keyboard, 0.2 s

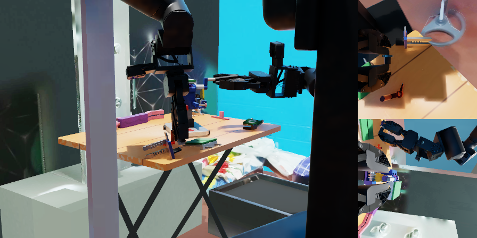R 119 158 1379, -96 -4 -28, -27 -15 95, 24. L 7 276 1137, 10 95 -30, -17 31 93, 22. Camera 311, 0 20 98, 100 0 0

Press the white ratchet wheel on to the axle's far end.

L> a7 r18 w9 q5 l1 x22
